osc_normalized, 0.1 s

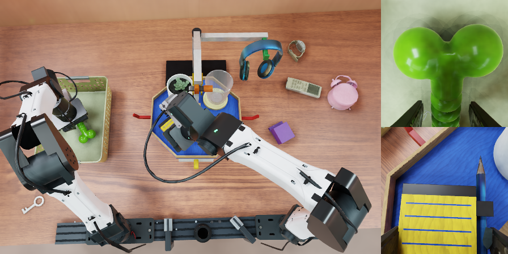R 276 69 161, 34 41 -85, 69 -72 -7, 72. L 346 411 26, 0 -1 -100, 54 -84 0, 39. Camera 33 31 895, 32 0 -95, -2 -100 -1

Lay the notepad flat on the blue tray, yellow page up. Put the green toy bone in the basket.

[0.000, 0.003, -0.025, -0.008, -0.003, 0.001, 0.34, 0.001, -0.001, 0.067, -0.002, 0.005, 0.000, 0.15]
